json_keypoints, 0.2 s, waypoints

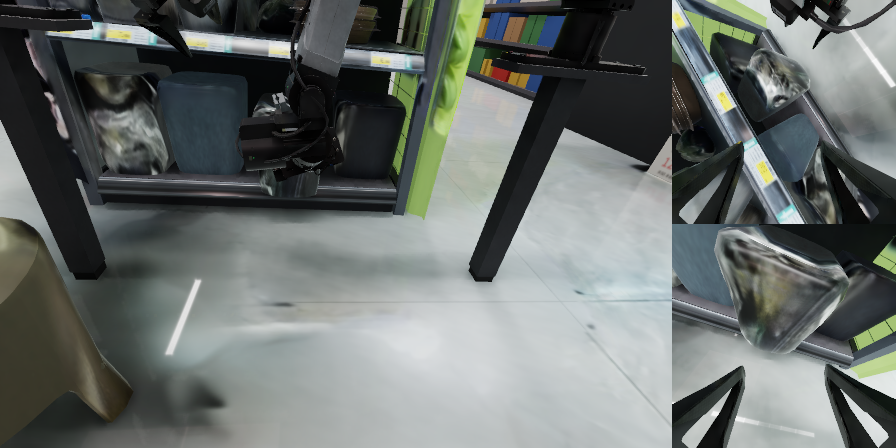R 101 -2 141, 88 6 -46, 20 -94 27, 84. L 134 179 343, 44 -42 -79, -60 52 -61, 81. Camera -525 4 385, 84 -12 -53, -8 -99 9
{"right": {"points": [-5.2, -8.9, 196.5, 90.2, 47.0, 126.6, 111.5, -51.1, 155.0]}, "left": {"points": [81.5, 229.4, 438.3, 103.5, 205.1, 312.2, 164.9, 152.8, 373.8]}}

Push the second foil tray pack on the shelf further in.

{"right": {"points": [9.9, 13.8, 189.4, 111.7, 70.6, 129.5, 122.5, -33.4, 141.9]}, "left": {"points": [81.6, 229.4, 438.3, 103.6, 205.2, 312.2, 165.0, 152.9, 373.9]}}
